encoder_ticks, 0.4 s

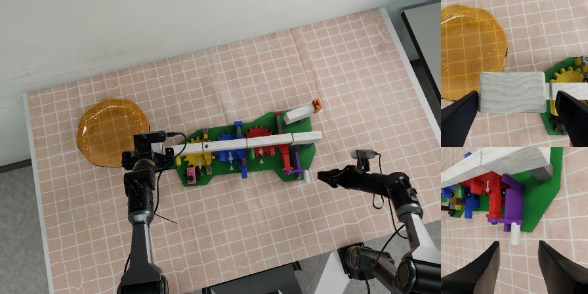R joints -25 78 -34 52 51 -48, 264 -270 115, 41 50 -76, -7 -82 -57, 44. L joints -6 104 -81 -5 38 6, 468 225 153, 51 -9 -86, -18 -98 0, 92. Camera 167 97 1180, 25 -7 -97, -27 -96 0
1762,2937,1666,2644,2629,1497,44,1980,3232,1125,1990,2481,2114,92

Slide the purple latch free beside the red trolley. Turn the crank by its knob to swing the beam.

1736,3046,1720,2775,2655,1373,43,1886,3163,1093,2010,2667,2086,40
